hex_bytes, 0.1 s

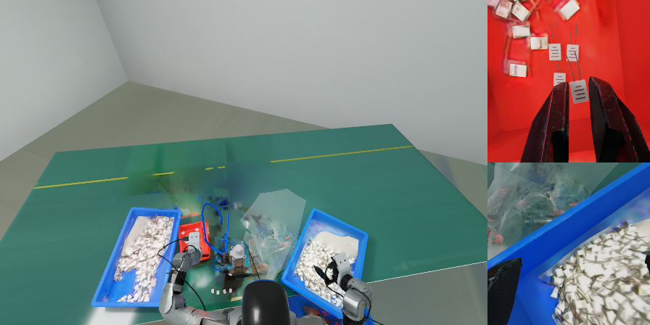R 344 897 273, -36 59 72, 92 9 38, 82. L -196 1042 370, -4 88 48, 99 -2 13, 10. Camera 1094, 2 74 67, 100 -2 0

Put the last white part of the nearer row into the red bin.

8008008008008008000007F480381B8137ED7FDFFF
